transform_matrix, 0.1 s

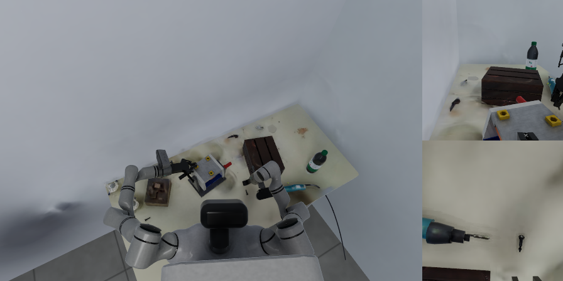R 356 -195 80, 25 6 -97, -23 97 0, 23. L 428 92 169, 31 -88 -35, -94 -34 2, 8. Camera -146 48 1287, 54 -4 -84, -4 -100 2
right matrix: -0.939 -0.234 0.253 0.356 -0.225 0.972 0.064 -0.195 -0.261 0.003 -0.965 0.080; gripper: 0.023
left matrix: 0.138 -0.939 0.314 0.428 -0.325 -0.343 -0.882 0.092 0.936 0.020 -0.352 0.169; gripper: 0.008

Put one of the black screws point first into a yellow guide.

right matrix: -0.939 -0.234 0.254 0.356 -0.225 0.972 0.063 -0.195 -0.261 0.002 -0.965 0.080; gripper: 0.022
left matrix: 0.136 -0.940 0.313 0.428 -0.324 -0.341 -0.882 0.091 0.936 0.018 -0.351 0.164; gripper: 0.000
